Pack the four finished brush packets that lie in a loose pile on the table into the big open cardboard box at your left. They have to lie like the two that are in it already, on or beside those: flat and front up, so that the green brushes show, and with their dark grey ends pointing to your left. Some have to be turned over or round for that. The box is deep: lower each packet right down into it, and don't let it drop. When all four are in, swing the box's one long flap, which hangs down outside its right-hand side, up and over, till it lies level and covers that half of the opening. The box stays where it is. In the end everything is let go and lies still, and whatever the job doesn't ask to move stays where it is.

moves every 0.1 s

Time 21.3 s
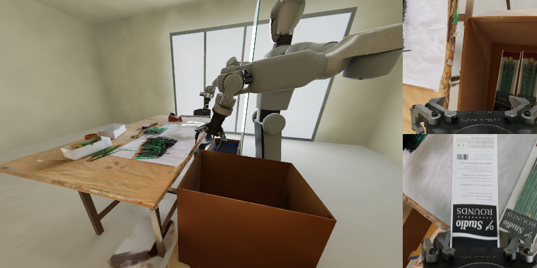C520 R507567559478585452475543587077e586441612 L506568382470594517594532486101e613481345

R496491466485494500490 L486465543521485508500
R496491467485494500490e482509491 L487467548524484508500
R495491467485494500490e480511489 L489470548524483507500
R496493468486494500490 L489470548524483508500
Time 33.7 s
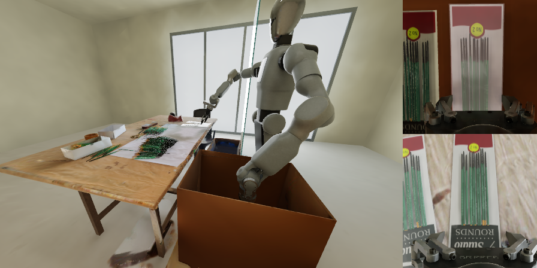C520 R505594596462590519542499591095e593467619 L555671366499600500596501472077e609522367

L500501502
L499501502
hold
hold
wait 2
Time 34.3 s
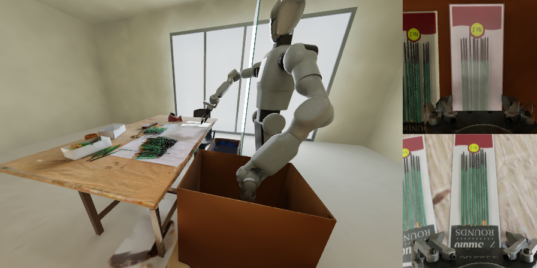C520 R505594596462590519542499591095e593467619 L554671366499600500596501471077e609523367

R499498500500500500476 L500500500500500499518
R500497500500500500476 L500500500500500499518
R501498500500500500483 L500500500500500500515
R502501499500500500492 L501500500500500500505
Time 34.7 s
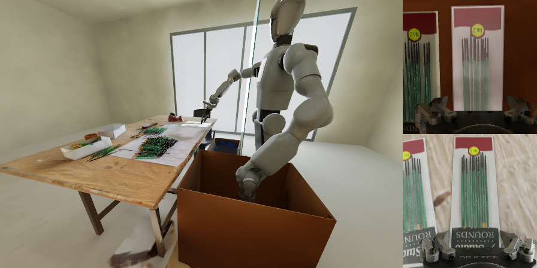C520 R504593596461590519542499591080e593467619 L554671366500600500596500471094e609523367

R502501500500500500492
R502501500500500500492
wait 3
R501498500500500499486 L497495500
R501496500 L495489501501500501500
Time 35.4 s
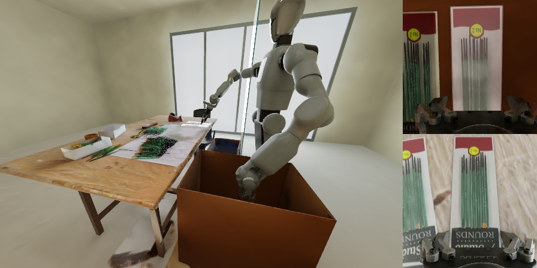C520 R504593596461590519542499591079e593467619 L554670366500600499596500471094e609522367

R500490500 L488475504502500503500
R498484501 L484465506503500504500
R496478499500500502490 L475451511504501506508
R495474496 L472442514505501507508
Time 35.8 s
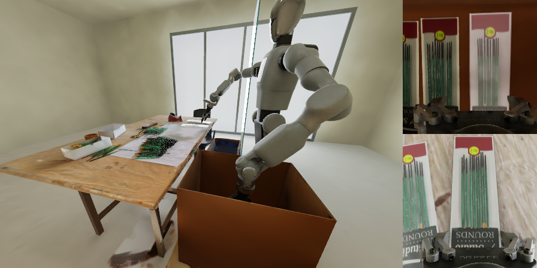C520 R505588596462590519542498591079e596465620 L547653367493600503596507472098e612511358

R493472489501498504490 L469436515506501508506
R489470483502497506490 L470436516506501507500
R488474474504495508490 L470436515505501507500e508466483
R485476468505494510490e497507499 L470436514505501508500e508466485
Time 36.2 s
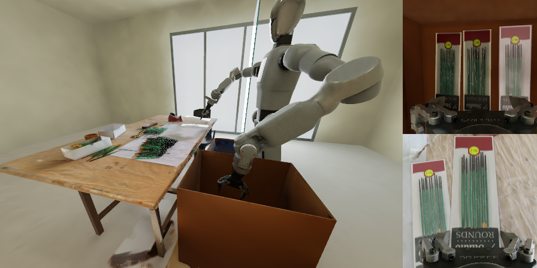C520 R502577589453585522538497593079e596464620 L534626371483598511594519473101e615495349

R485482457505493512490e489513495 L470436514505501508500
R484486452505493513490 L470435513505501507500
R485490447506491513490 L470435513505501507500
R483490448507491514490 L471436511504501508500
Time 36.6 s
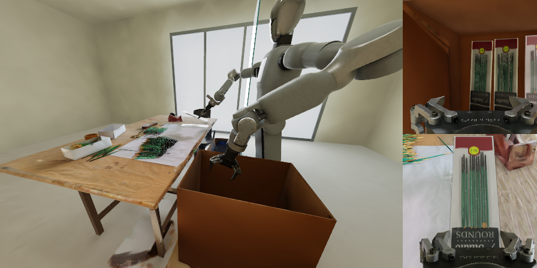C520 R494571571434571523528495596079e588469616 L521599375473595517592531474101e615478344

R486492448507491513490e471522481 L471437513505500508500
R485492448507491513490e472526479 L472438514506500507500
R484492449506492514490 L474443520509497507500
R483491449506492514490 L475447525511493508500
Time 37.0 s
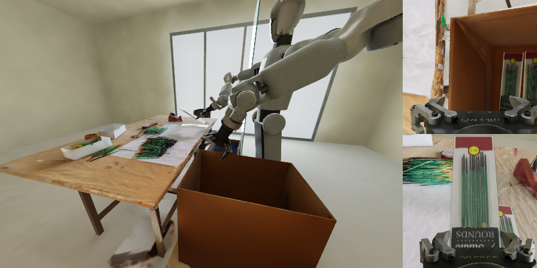C520 R487567550418553521518489598079e576478607 L510574382462589526588543483101e615462343

R484491451507492513490 L480456534515488508500
R483491451507492514490e476528469 L483462542520485507500
R482491451507492514490e482532469 L489470548522484506500
R484493453507493513490 L488470549523482507500e498485502
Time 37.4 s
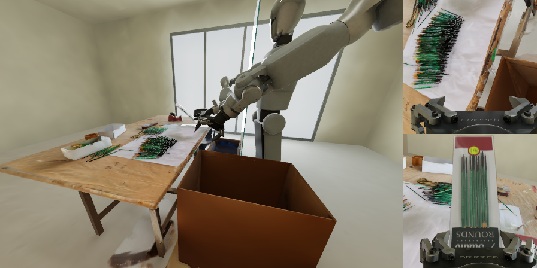C520 R481562530407533515509481598079e566488594 L502558399444573539582553520101e615452343

R482490452507493514490 L490471552524481507500e499495501
R482490452507493514490e490530468 L490472553524481506500
R482490453507493514490e497535471 L489474555525482505500
R483492456506494514490 L486476554525482504500
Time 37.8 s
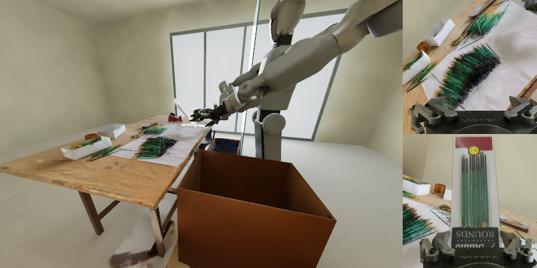C520 R474558509401512506502471596079e561500581 L495547420426552542566545560101e614460343

R482490455507493515490 L483480552526481502500
R482490455507493515490e502529470 L481480552526481502500
R483491461507494513490e509532476 L478482550526481501500
R485496469505496510490 L477483549527481499500
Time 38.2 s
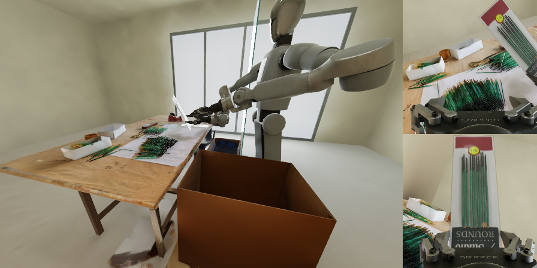C520 R468554490400492495498462592079e561510569 L487540440413536534542517589101e613493350

R487493474504497508490 L476484548527481499500e491602552
R490493477503497507490e507518485 L476485548526481500500e488597567
R493495485502498505490e512520493 L476487544526480499500
R494501497501501502490 L476488544525481499500
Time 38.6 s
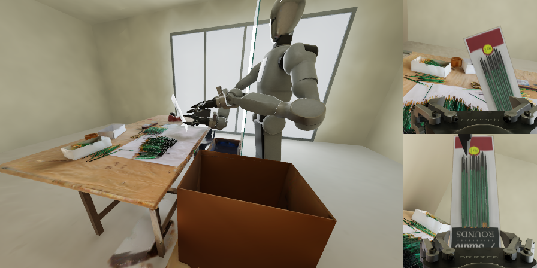C520 R465553482402484490498457590079e563516563 L477533460406527520514480597101e607529376

R496497498 L480491538522484499500
R497497499e508509501 L484494531518487499500
R498497500e511511503 L488497519511491499500
R498500504 L493500512506495499500
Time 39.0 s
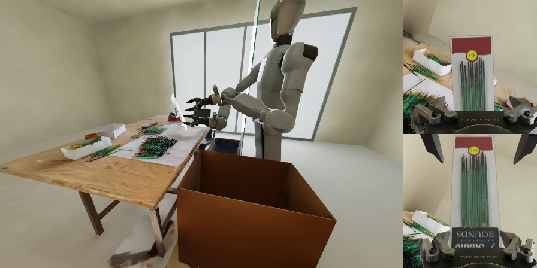C520 R465553481402484490498457590079e565518563 L471530471404525510499459591101e602542398

R498498503 L496500503503497500500
R498497501 L499501501
R498498501
R499498501
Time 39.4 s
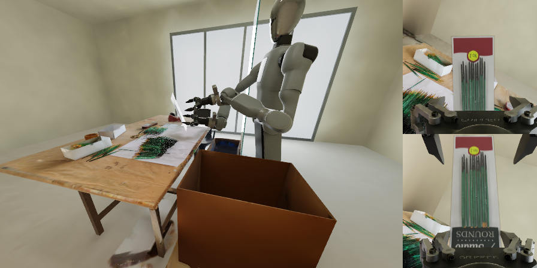C520 R464552482402483490498457590079e565519563 L471530472403524509497457590101e601542400

hold
hold
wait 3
L496501500
L493501500
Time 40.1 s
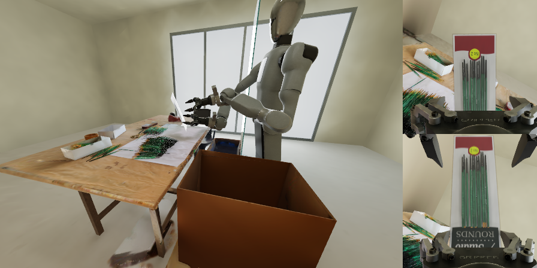C520 R464552482402483490498457590079e565519563 L470531472403525508497457590101e601542401

L484502500
L478503500
L475504499
L475505499
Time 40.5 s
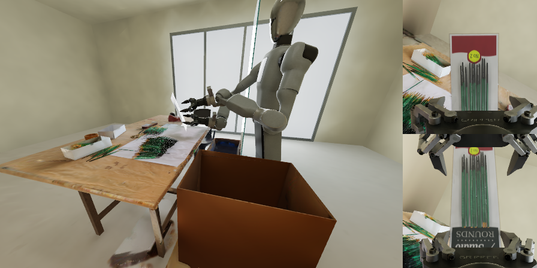C520 R464552482402483490498457590079e566519563 L461532472403524509497457590101e596542403

L481504498
L488503498
L494500500500501500464
L498499500500501500464
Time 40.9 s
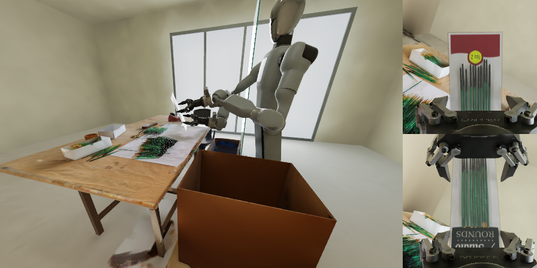C520 R464552482402483491499457590079e566519563 L457533472403524509498457590086e593541404

L499499499500500500473
L499499500500500500486
L499499500500500500486
L499499500500500500486
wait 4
R500501499500499500523
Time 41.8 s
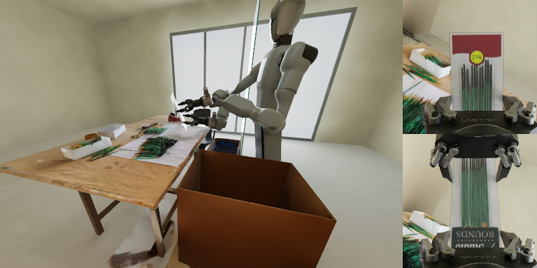C520 R464552482402483491499457590079e566519563 L457533472403525509498457590080e593541404

R500501499500499500523
R504503502500500500518
R506505505500501500505e513512505
R515514510e520518509
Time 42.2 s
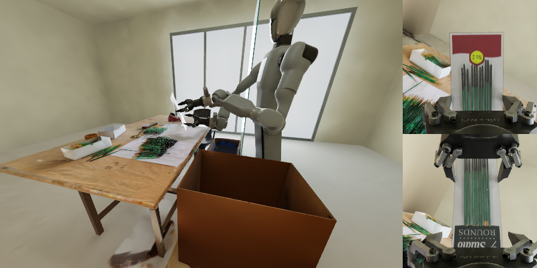C520 R466553482402483489498457590101e568521565 L457533472403524509498457590080e593541404

R521522516499501498500
R525525527497503494500 L501496496
R527524533496504490500 L500492492
R525520543494506485500e536509539 L503489484497503500490
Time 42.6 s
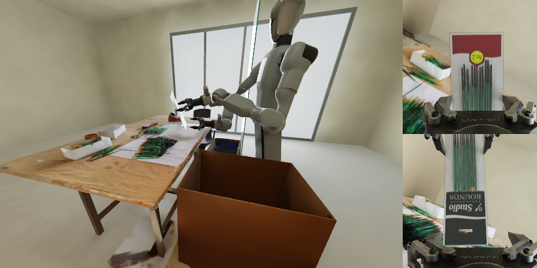C520 R475562491401491493498460591101e575524572 L457531471403524509498457590080e593541403

R522514549492507482500e541506544 L506488479495506500490
R519509557490509478500 L512490471490511500490
R516504557490509477500 L518494469486515499490
R514499555490509478500e530485540 L523503465482519499490
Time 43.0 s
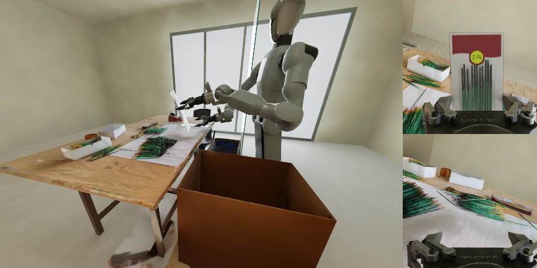C520 R484569514403523505498472596101e589522590 L461529460406528520512470595080e597533384

R514500555490509478500e531485536 L528510469480523500490
R515502557490510478493 L530517466479523499490
R513500557491510479493 L530517467478523499490
R512499557491509479495 L529517466478522499490
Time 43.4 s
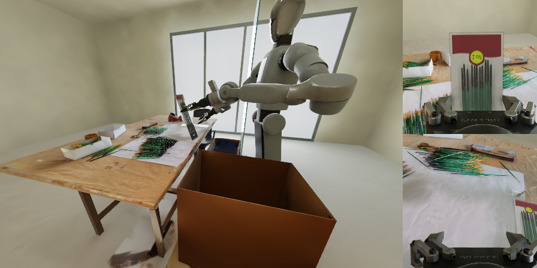C520 R491574537418557512504485599096e600514604 L474534447418538543546499589080e606507356

R511498558491509479500e520476524 L529519465478522499490
R510498559492510479500e516478520 L529521464478522498490
R510501557492510479500 L528522462477522497490
R506500551494509484500 L525522461477521497490
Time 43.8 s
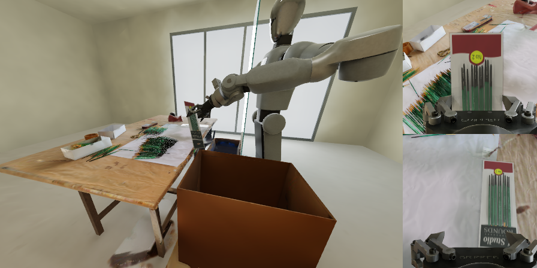C520 R499576558445583510513496599095e606504613 L487542434436556554574523563080e611482345

R503498544495508487500 L523523460477519497490
R503500529497505491500 L523526459475518496490
R498498522499503496500e496482507 L522527458475517495490
R501500509499501497500e495483506 L522527458475516495490
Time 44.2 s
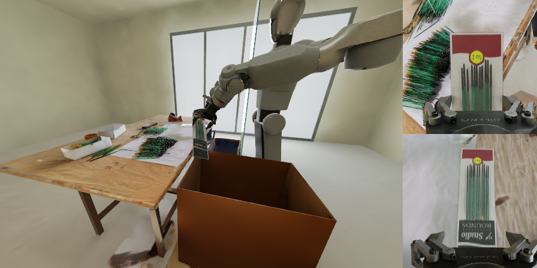C520 R501576570458590509519499598095e606497616 L499555414457580542590536523080e610476344

R499499507 L522528458474517495490
R499499502 L523528461475517495490
L523529463476516495490
R499499502e496488503 L525535468480514494490
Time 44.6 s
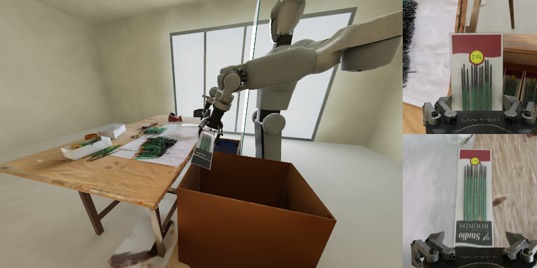C520 R500576571458590509519499598095e605495617 L509567396471594517594531487080e609477344

Re495486504 L527539475484511494490
R499499503 L529548479489507495490
L532555485493505494490
L534561487496503494490e505517503
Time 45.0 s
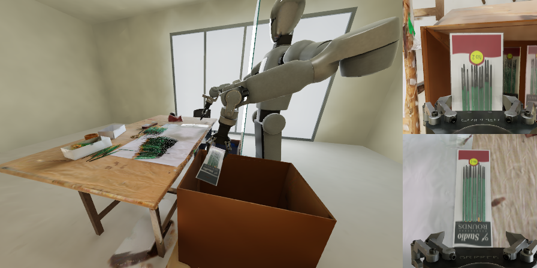C520 R500576572458590510520499598095e604493618 L519584389478597506594522473080e609479345

Re495488503 L533562489498501495490e506521504
Re495486503 L534563488499499494490
L533562488499499494490
L533563486498500494490
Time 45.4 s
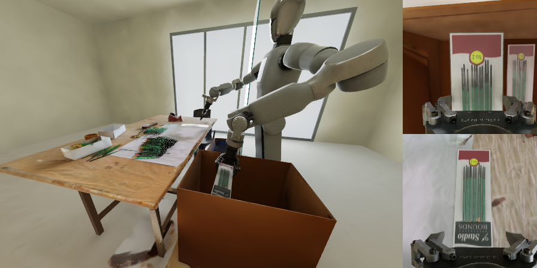C520 R500576572458590510520499598095e603490618 L533613385486599504595514472080e611490347

L533563487498500494490
L534563486498500495490
Re496489502 L534564485498500495490
Re495488502 L534563485498499494490e507536517
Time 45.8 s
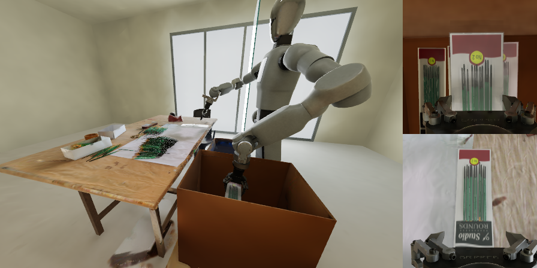C520 R500576571458590509520499598095e602488619 L546639381493600502595507471080e612502352

L533561486498499494490e507537520
L527550487498499496490
L523541486498499496490
L516528490498500497490
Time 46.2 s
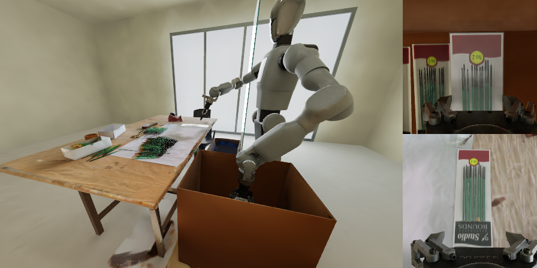C520 R500576572458590509520499598095e602487619 L556658377499600500596501471080e613513359

L509517492
Re497492501 L502507496
Re497492501 L501502497
hold
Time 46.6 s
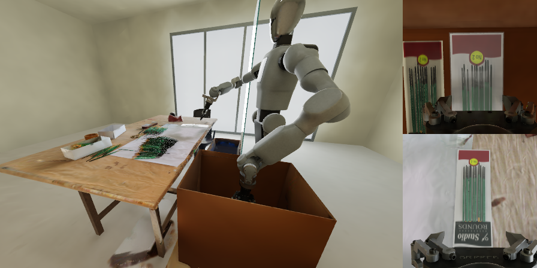C520 R500576572458590509520499598095e601485619 L558661376500600499596500471080e613515360

hold
hold
hold
hold
hold
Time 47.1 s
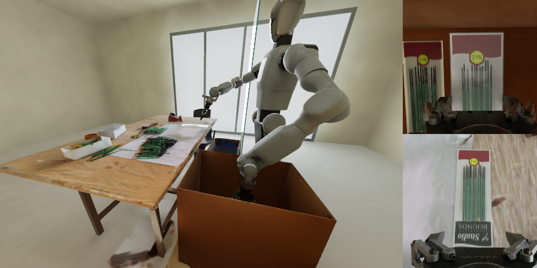C520 R500576572458590509520499598095e601485619 L558661376500600499596500471080e613515360

hold
hold
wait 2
R500506499 L500503500
R500512499 L500506501
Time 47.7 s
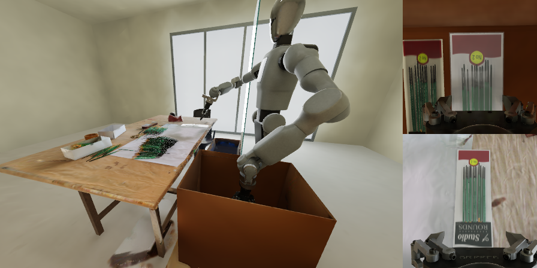C520 R500577572458590509520499598095e600486619 L557661376500600499596500471080e612516361

R501526499500501500500 L501512502
R500536499 L501517502
R503537499 L502517500
R502531500 L502516500
